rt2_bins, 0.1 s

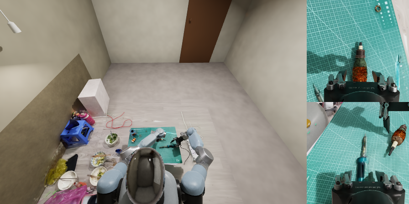R 466 -211 28, -18 65 -74, 97 23 -3, 58. L 546 -56 36, 26 4 -96, 93 -29 24, 62. Camera -53 -36 1360, 67 3 -75, 2 -100 -2

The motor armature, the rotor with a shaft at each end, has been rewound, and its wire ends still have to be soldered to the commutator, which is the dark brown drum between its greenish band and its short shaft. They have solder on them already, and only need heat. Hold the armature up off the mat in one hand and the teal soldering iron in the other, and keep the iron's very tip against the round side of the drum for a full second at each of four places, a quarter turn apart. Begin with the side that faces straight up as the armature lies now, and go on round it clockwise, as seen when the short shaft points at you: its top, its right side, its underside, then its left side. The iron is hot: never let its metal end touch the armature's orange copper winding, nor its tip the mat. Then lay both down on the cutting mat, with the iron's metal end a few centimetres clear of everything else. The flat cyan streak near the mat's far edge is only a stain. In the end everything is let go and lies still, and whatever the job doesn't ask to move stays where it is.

0 128 129 126 128 128 128 113 129 128 126 128 128 128 102
